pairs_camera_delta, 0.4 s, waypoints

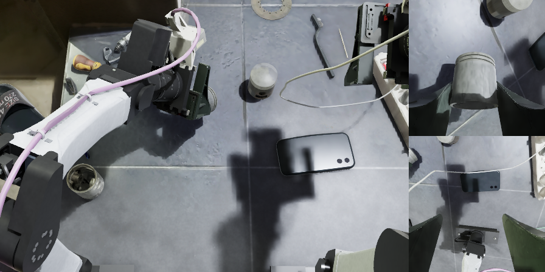R 251 -84 612, -14 -7 99, 99 3 14, 87. L -18 -64 835, 57 -8 82, 79 33 -52, 57. Camera 848, 0 -34 -94

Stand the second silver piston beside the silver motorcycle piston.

R: position x=-62 y=-13 z=+32 rotation rx=-6.4 ry=-22.5 rz=+3.7 | L: position x=+15 y=-34 z=-50 rotation rx=+14.0 ry=+16.4 rz=-2.4 grip=-13
